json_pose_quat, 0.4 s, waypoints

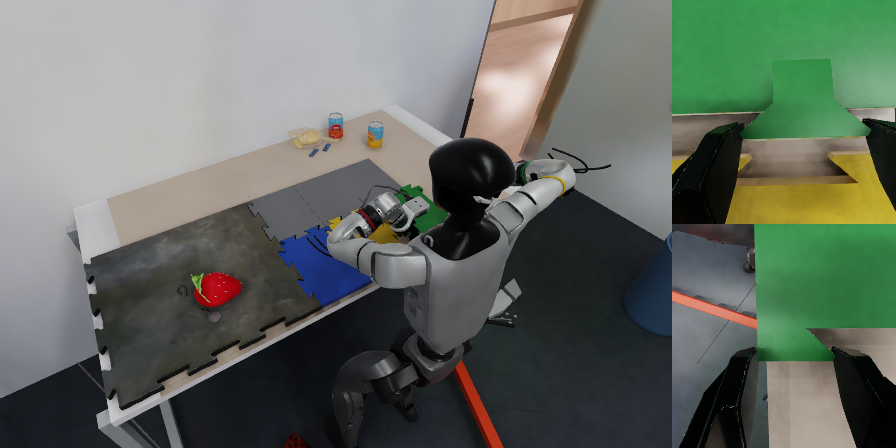R 183 -270 39, -1 35 -94, 100 5 1, 41. L 224 -97 41, 3 -56 -83, -100 -3 -1, 66. Camera -354 467 828, 63 -35 -69, -48 -88 0
{"right": {"position": [0.183, -0.270, 0.039], "rotation": [0.125, -0.680, -0.712, -0.123], "gripper": 0.041}, "left": {"position": [0.224, -0.097, 0.041], "rotation": [0.199, 0.685, -0.667, 0.214], "gripper": 0.066}}

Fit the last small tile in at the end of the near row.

{"right": {"position": [0.184, -0.262, 0.042], "rotation": [0.117, -0.675, -0.718, -0.127], "gripper": 0.000}, "left": {"position": [0.220, -0.089, 0.047], "rotation": [0.195, 0.686, -0.664, 0.223], "gripper": 0.024}}
